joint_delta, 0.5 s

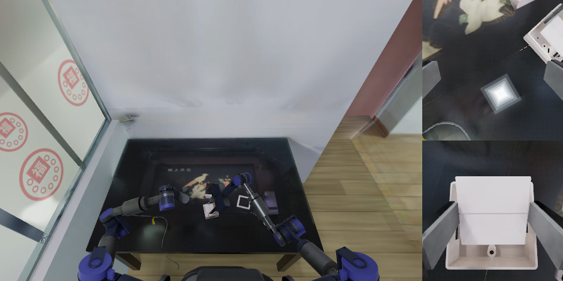R joints 143 -95 -103 -52 40 93 -69, 484 68 59, -12 52 -84, 97 23 0, 59. L joints 35 61 -35 -111 -50 99 -50, 490 210 167, 30 -17 -94, -50 -87 0, 90. Camera -83 25 1316, 67 3 -74, 1 -100 -3

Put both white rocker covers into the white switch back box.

R501498498504497497501487 L500500500500500500500501
